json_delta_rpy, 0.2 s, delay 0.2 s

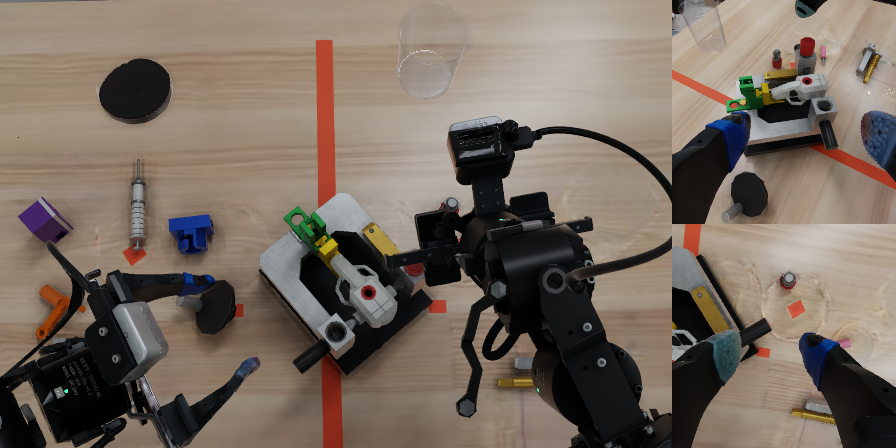R 336 -129 150, 46 5 -89, 15 -99 2, 39. L 246 77 191, 44 -84 -32, -89 -46 0, 69. Camera 129 -4 816, 30 -1 -95, -4 -100 0

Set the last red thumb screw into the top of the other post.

{"right": {"position": {"x": 11.8, "y": -5.4, "z": -15.6}, "rotation": {"roll": 0.4, "pitch": 2.7, "yaw": -7.2}, "grip": 0.40}, "left": {"position": {"x": 0.0, "y": -1.5, "z": -1.7}, "rotation": {"roll": 0.0, "pitch": 0.2, "yaw": 0.1}, "grip": 0.74}}
